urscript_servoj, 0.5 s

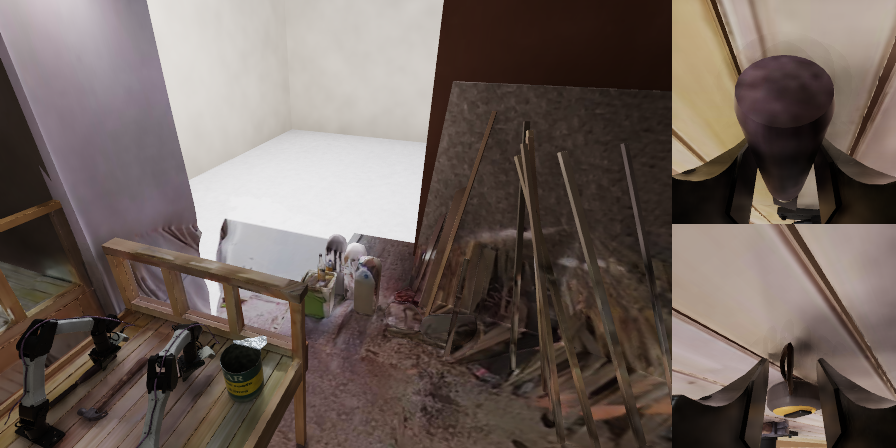R joints 22 147 135 -82 -5 54, 407 -72 14, -10 5 -99, -54 -84 1, 40. L joints 7 112 75 -52 -4 12, 315 337 17, 0 7 -100, -8 -99 -7, 42. Camera -380 -1108 1363, 84 30 -45, 34 -94 0
servoj([0.3764, 2.5722, 2.3638, -1.4389, -0.0889, 0.9395]) # right
rq_move(138) # right
servoj([0.1240, 1.9568, 1.3139, -0.9145, -0.0696, 0.2054]) # left
rq_move(131) # left

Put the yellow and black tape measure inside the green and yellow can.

servoj([0.3771, 2.5813, 2.3460, -1.4053, -0.0823, 0.9460]) # right
rq_move(255) # right
servoj([0.1358, 1.9655, 1.3327, -0.9311, -0.1014, 0.1995]) # left
rq_move(35) # left
